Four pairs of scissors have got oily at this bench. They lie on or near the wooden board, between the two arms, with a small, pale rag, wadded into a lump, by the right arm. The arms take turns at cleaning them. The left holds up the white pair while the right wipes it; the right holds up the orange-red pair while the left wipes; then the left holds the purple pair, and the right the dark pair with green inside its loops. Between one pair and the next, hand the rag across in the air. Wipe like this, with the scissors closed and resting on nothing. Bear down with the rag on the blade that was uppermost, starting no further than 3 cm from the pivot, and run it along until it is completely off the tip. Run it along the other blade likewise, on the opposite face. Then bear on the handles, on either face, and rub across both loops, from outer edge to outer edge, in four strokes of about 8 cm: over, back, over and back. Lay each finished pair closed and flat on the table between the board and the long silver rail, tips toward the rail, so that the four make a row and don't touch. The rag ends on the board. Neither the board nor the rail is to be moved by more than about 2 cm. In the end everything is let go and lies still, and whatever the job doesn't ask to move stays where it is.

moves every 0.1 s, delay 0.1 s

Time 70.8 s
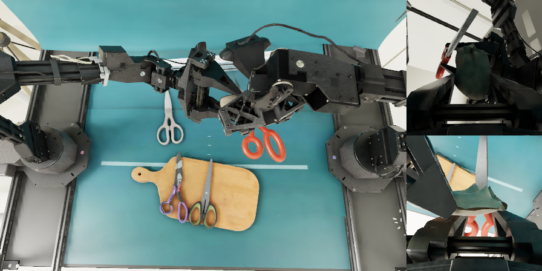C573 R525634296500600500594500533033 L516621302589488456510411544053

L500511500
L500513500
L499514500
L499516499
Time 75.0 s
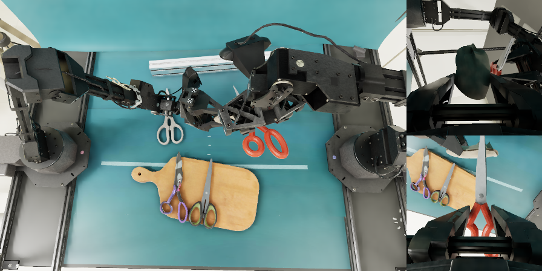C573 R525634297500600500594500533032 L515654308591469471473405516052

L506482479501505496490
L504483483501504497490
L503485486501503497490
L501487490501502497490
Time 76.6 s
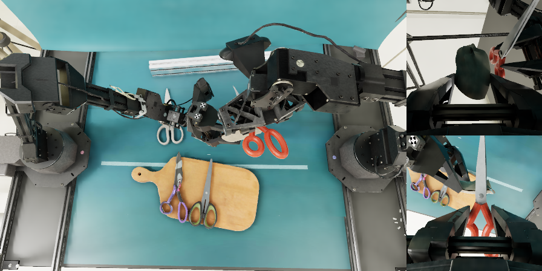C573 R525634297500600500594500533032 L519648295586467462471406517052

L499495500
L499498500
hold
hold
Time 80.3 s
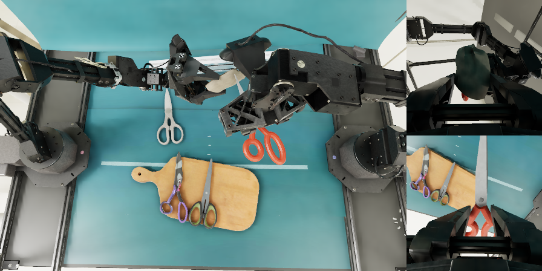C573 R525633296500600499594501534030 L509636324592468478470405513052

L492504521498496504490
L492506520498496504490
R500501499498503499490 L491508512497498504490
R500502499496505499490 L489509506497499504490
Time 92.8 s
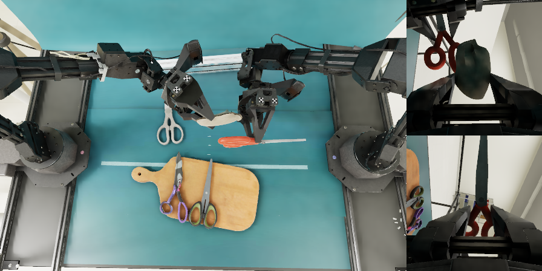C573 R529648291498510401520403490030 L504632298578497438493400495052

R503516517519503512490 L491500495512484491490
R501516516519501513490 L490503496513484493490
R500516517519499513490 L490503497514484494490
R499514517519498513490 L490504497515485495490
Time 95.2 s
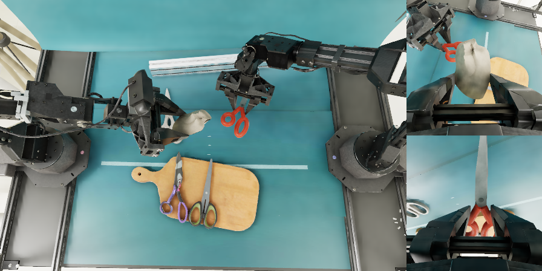C573 R525682325493594467593494465030 L488646301586550505514487402052

R495521512514480502490 L498514500507511518490
R497522510513479501490 L499512501504509514490
R497522509513479500490 L500509500502508511490
R499523507512479500490 L500506499501504506490
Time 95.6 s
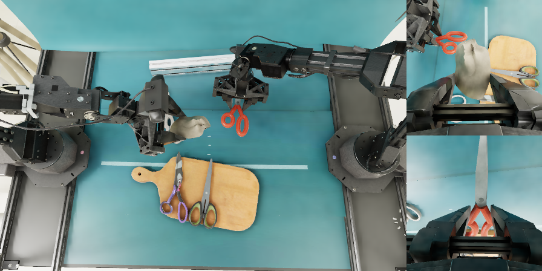C573 R523688329496598483599502489030 L487650300574567500501499400052

R499523505511479499490 L501503500500502503490
R499524503507485499490 L502502500
R500522500504491499490 L502502500
R500519500503494500490 L502502500
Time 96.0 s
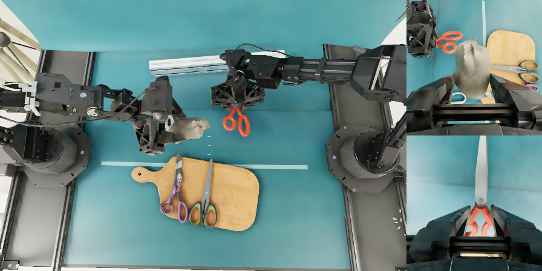C573 R523696331499600492600501508030 L487651300572570498498499400052

R500516500502495500490 L501502500
R500511499502496500490
R501510499501497499490
R500510499501497500490
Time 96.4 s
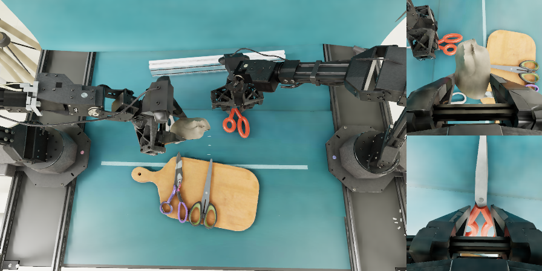C573 R523700331499600493600502510030 L487651300571570498498499400052

R500511499501497500490
R500512499
R500511499
R500507499
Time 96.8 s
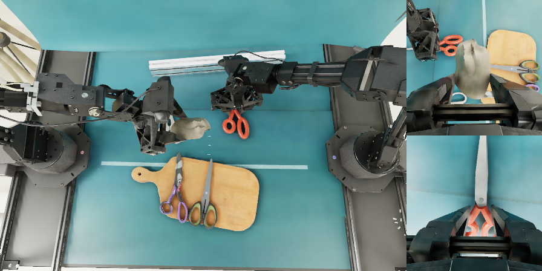C573 R522703331499600493599502510030 L487652300571570498498499400052

R500504499
R501503499
R500503499
R500503499
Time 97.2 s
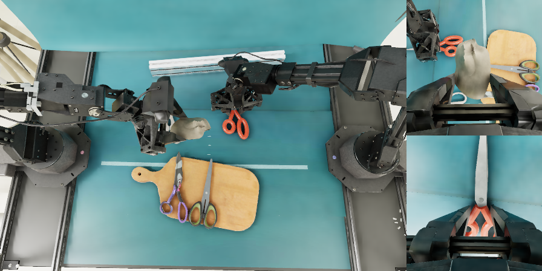C573 R522703331499600493599502510030 L487652300571570498498499400052

R500502499
hold
hold
hold
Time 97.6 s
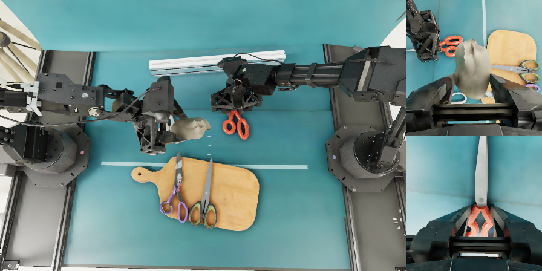C573 R522704331499600494599502512030 L487652300571570498498499400052

hold
hold
R501500500500500499515
R500500500500500500515
R500500500500500500513
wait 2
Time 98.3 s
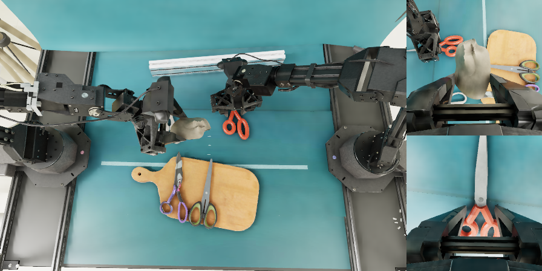C573 R523704331500600494599501513043 L487652300571570498498499400052

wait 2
R500494500
R500488501
R499476500501498502500
R497464501503496505500
R495457500505492510500
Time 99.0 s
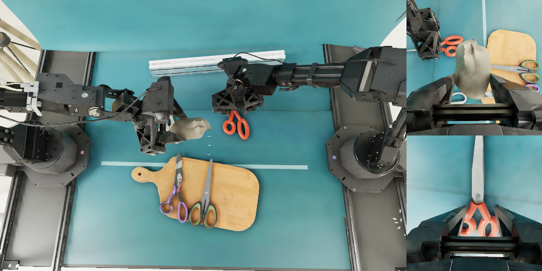C573 R524701331501600494599500514043 L487652300571570498498499400052

R496458497506488512500
R495460493507485513506
R495462492508484513506
R495464490509483513506
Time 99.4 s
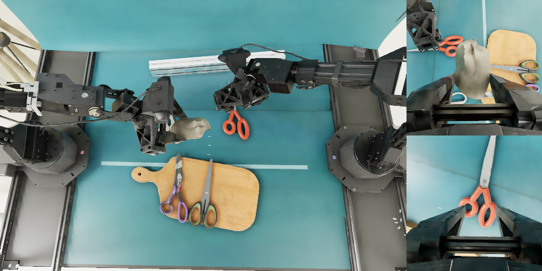C573 R523689329489599500595511529047 L487652300571570498498499400052

R496465489509483513500
R496466488509483513500
R496467487509483513500
R495468486509483513505
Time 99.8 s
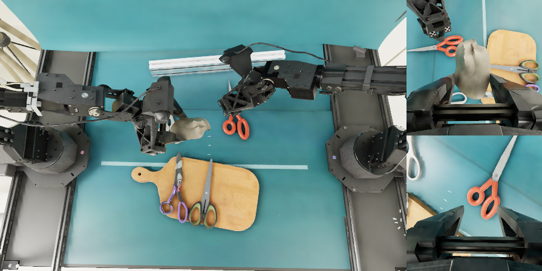C573 R522678325475597506584519550051 L487652300571570498498499400052

R495468486509483513505
R495469485509484512505
R494469484509484512500
R494471483510484512500
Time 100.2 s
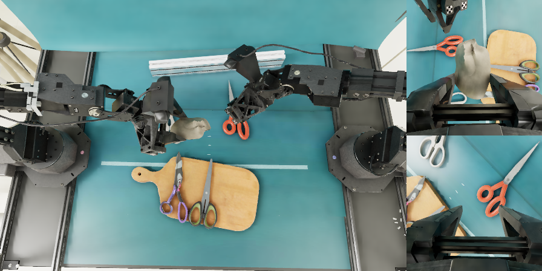C573 R521668320460591509569523569056 L487652300571570498498499400052

R495471484510484512500
R494471484510484512505
R494471483511484512505
R493472482511484512505 L505500500
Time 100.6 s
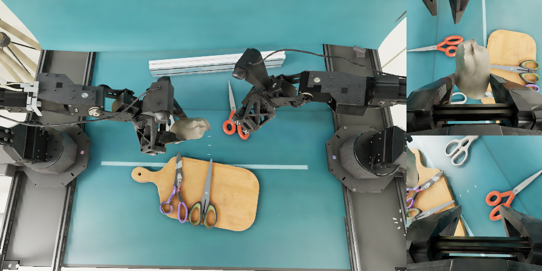C573 R519659315447584511550521584060 L487652300571570498498499400052

R493473481511484511500 L510500500
R492473482510484511500 L519499500
R492476483510486510500 L523498500
R493482487507490508500 L520499499
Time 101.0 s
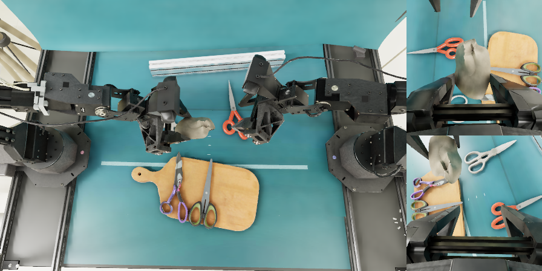C573 R517650308435575510530514594063 L491652301571571498498500400052

R493486489506492506505 L515498498
R493488490505493506505 L511498498
R492489491505493505500 L509498499
R493491492504494504500 L507498499
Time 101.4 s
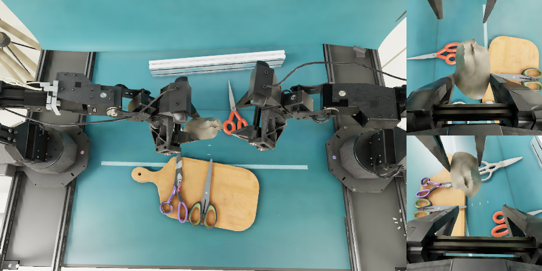C573 R515646304429570508519508598067 L495652301571571498498500400052

R494491493503495504500 L506498498
R495492496502497504500 L504498498
R494492496502497504500 L503499499
R493494495502496503500 L503498499
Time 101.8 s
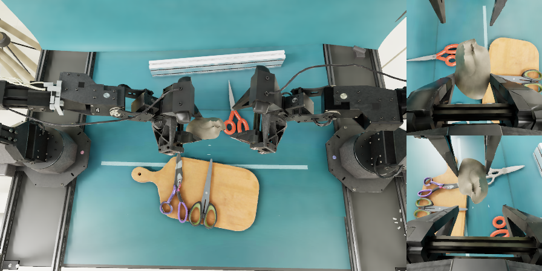C573 R514645302427568507513504599067 L497652300571571498498500400052

R492494494503496503500 L503498499
R493495495501498502500 L502498499
R494496498 L501499499
R495497499
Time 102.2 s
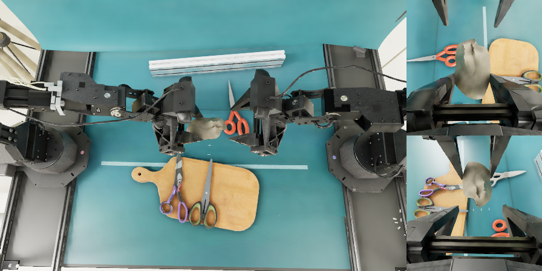C573 R513644301425566506509501600067 L497652300571570498498500400052

R495497500
R495497500
R495497500
R495497500
R497497500
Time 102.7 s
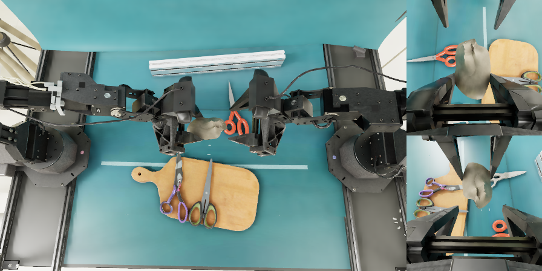C573 R513644301425566506509501600067 L497652300571570498498499400052

R498498500
hold
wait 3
R493505499
R487510498500499500500
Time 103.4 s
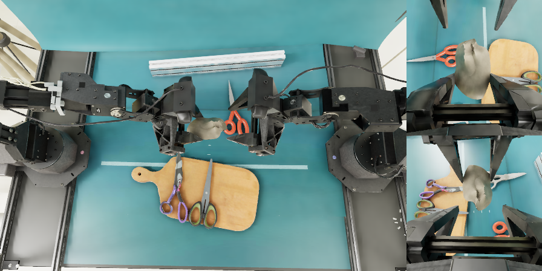C573 R512643301425566506509502600067 L497652300571570498498499400052

R489509498
R489507498
R490507499
R490507499
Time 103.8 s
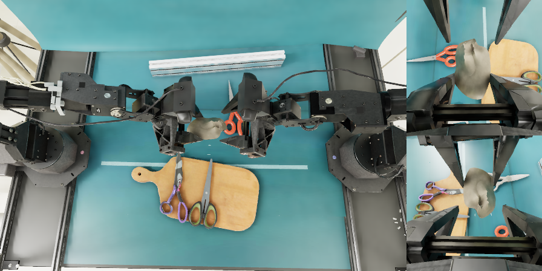C573 R508647300425566505509502600067 L497652300571570498498499400052

R492506499
R494504500
R495504500
R494504501
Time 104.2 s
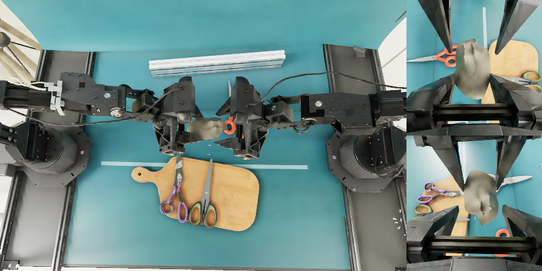C573 R505649300425566505508502600067 L497652300571570498498499400052

R494504500
R495503500
R497501500
hold
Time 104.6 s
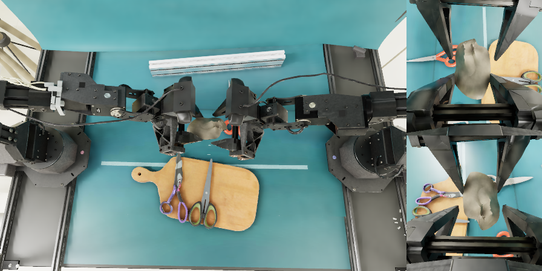C573 R503650300425566505508502600067 L497652300571570498498499400052

hold
hold
hold
R500500500499500501460
R500500500499500501460
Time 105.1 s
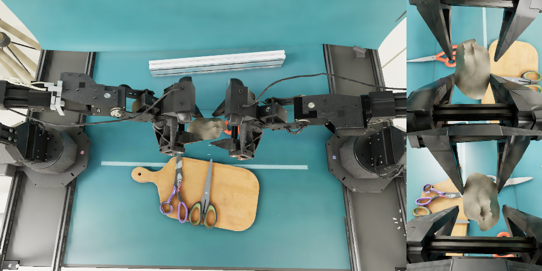C573 R503650300425566505509502600061 L497652300571570498498499400052

R501500500500500500460
R501500500500499500460
R501500500500499500460
R500499500500500500460
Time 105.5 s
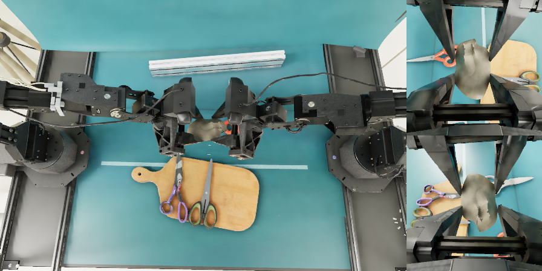C573 R503650300425566505509503600053 L497652299571570498498499400052

hold
hold
hold
hold
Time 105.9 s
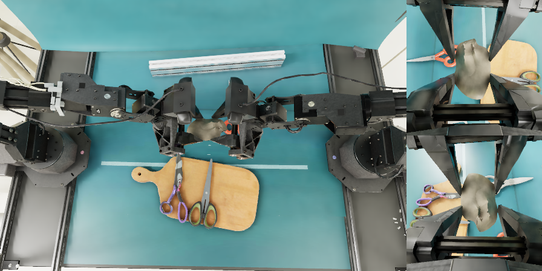C573 R503650300425566505509503600053 L497652300571570498498499400052

L500500501500500500514
L500501501500500500513
L500500501500500500511
hold
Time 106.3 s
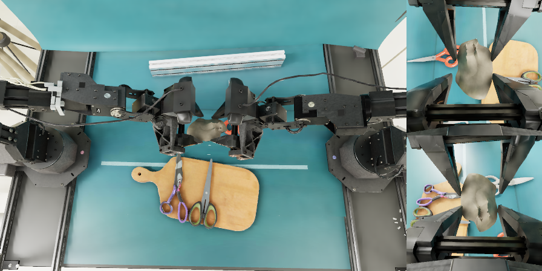C573 R503650300425566505508503600053 L497652300571570498498499400063

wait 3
L496496499
L492491500
R503499502499502502490 L484486499498498500500
R506498503498505503490 L477483498496495501500
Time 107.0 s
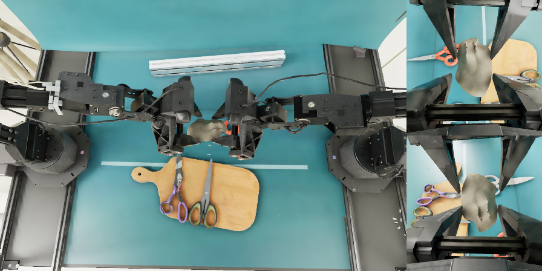C573 R503650300425566505509503600053 L496650300571571498498499400063

R510496506495509507490 L475494493491492504500
R513495508493511509490 L475506488488490506500
R511492511491512511490 L478516483486488509500
R509492515490512511490 L481519479485488510500
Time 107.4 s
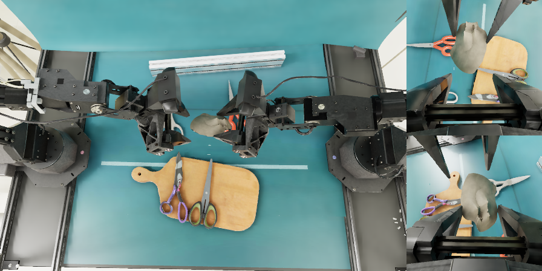C573 R505647302419559509520513597053 L489648298568573497510487401063

R505492518489512512490 L483521477486489511500
R503492520488512512490 L485522477486489511500
R502491520487512512490 L486524477487488512500
R501491520487511512490 L487527476488487513500
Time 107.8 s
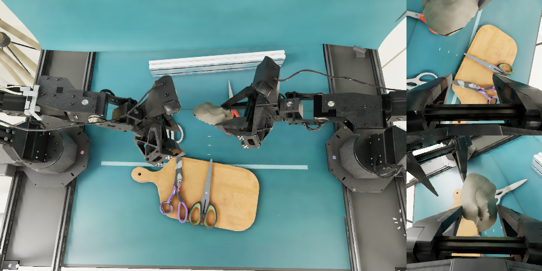C573 R506642307413547513530530591053 L485652291561579493528471409063

R500491520486511513490 L488528477489487514500
R499491520486510513490 L488529477490487515500
R498491520486509513490 L489527478491487515496
R498491521487508513490 L491526478492486515500
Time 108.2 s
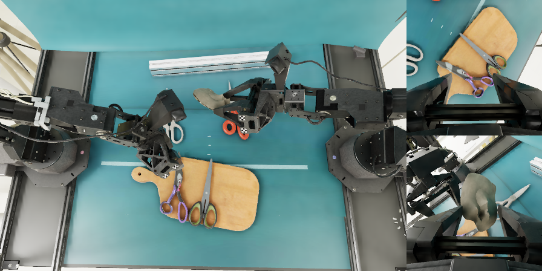C573 R506637312408534518535552578053 L481661284549587490549463421063

R497492520488506512490 L493524479493486514500
R496494520488505511490 L494523479494485513500
R495495520487504511490 L494523480495485513500
R495495520487504511490 L494523481496485513500
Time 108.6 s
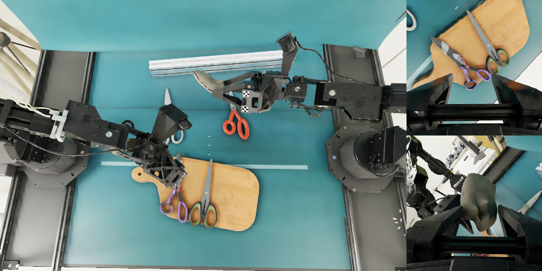C573 R504631319404521521529572563053 L479669277536593490569466436060

R494494520486503511490 L494524482497484514500
R493493519485501511490 L494523482498484514500
R493491519484499511490 L495524483499484513500
R492490519485498511490 L495524484500483513500
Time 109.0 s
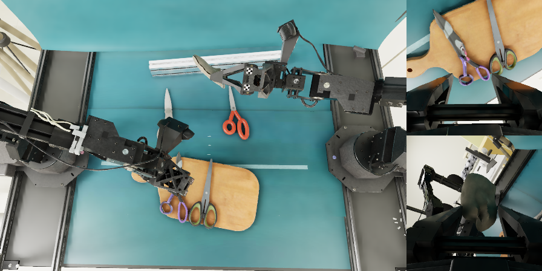C573 R503627324403510520518587545053 L478677271523597491586476455060

R492490519486496509490 L495524486501483512495
R492492517487495507490 L495522489502485511495
R494495514491496504490 L495517492502490508500
R495496512493497503490 L496513495502491506500
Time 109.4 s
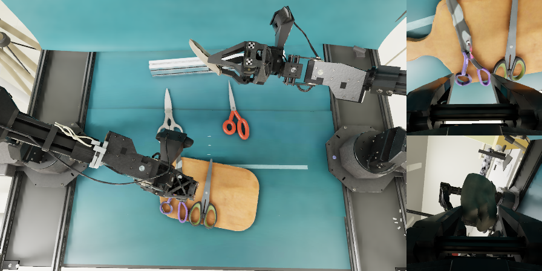C573 R501623329401502515507596529053 L477684267512599494595487473056

R495497510493497502490 L496512496502492506500
R496498510494497502490 L497511496502492505500
R496498510495497502490 L496510496502494505500
R497499509495498502490 L496508496502495504500
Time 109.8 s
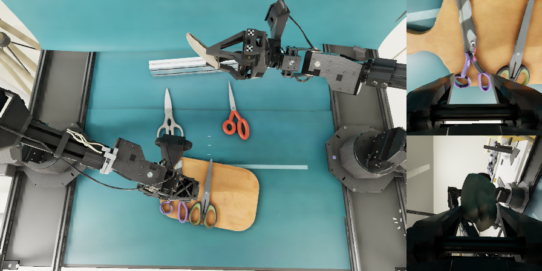C573 R500621332401499510501598518053 L477689265506600496599494485055

R497500510495498501490 L496508497503495504500
R497499510495498501490 L496508498503494504500
R497499509497499500490 L496507498502495504500
R498500507 L496504499501498503500
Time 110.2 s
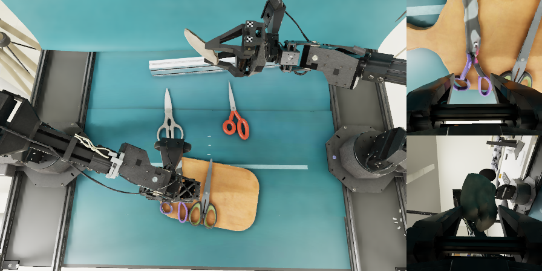C573 R499619333400498507498599511053 L477691265502600498600498492055

R499503506 L497501499
R499503505 L497500499
R499503506 L496500499
R499503505 L497500499
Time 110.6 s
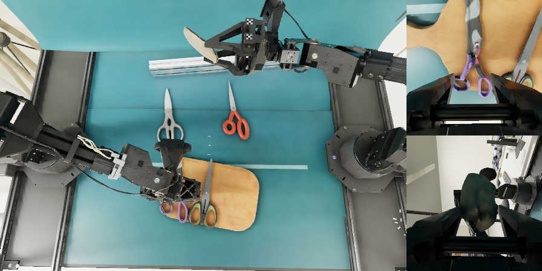C573 R499619334400498506499599510053 L477692265501600498600499493055

R500501505 L497500499
R500501503 L498500500
hold
hold
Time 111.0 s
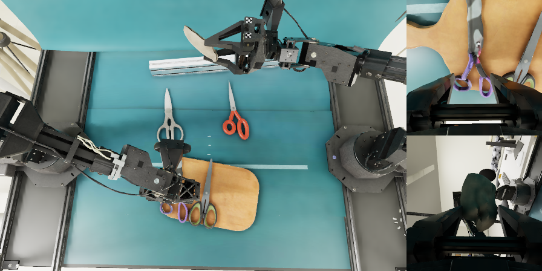C573 R499620335400498507499599510053 L476692265500600499600500493055

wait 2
L499503501
L498505503
L497505504
L496508504
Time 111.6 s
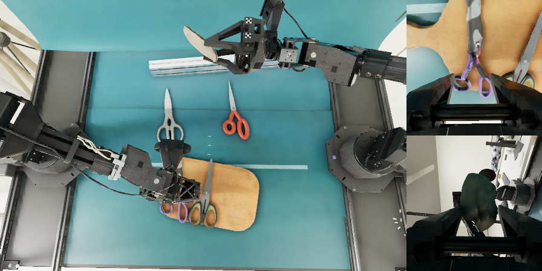C573 R499620335400498507499599510053 L477692265500600499600499493055

L496510504
L497508504
L496510504
L497510504
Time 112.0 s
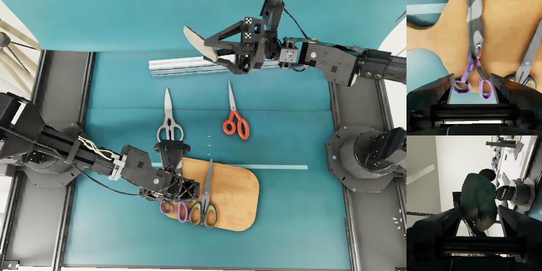C573 R499620335400498507499599510053 L476694265501600499600499493055

L497510504
L497511504
L497512504
L497510504
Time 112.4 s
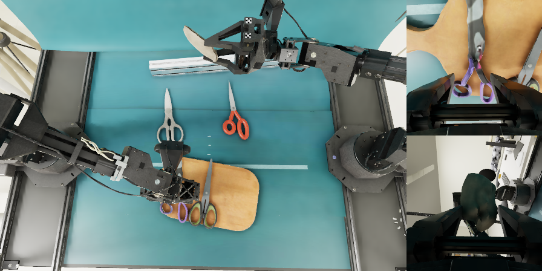C573 R499620335400498507499599510053 L476696265501600499600499493055

L497510504
L497511504
L497510504
L496510504
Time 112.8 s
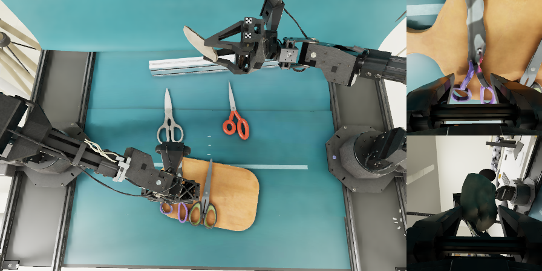C573 R499620335400498507499599510053 L476699265501600499600499493055

L497511504
L497511504
L500500500500500500500
hold
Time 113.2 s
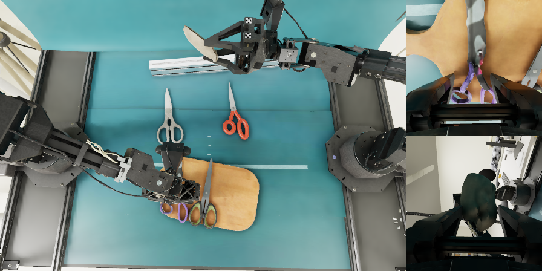C573 R499620335400498507499599510053 L476700265501600499600499493055

L499500500
L500499501
L500498501
L500498501
L501498501
L501498500
L501498500
L501499500500500499483
L502500500500500499483
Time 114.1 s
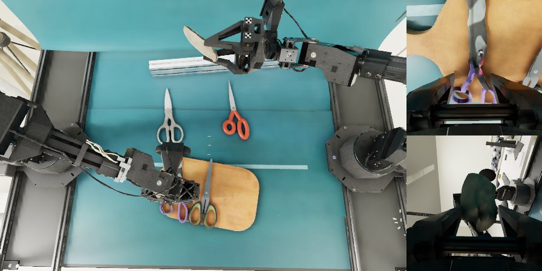C573 R499620335400498507499599510053 L476700265500600499600500493052

L501500500500500499460
L500500500500500500461
L500500500500500500467
L500500500499500500467
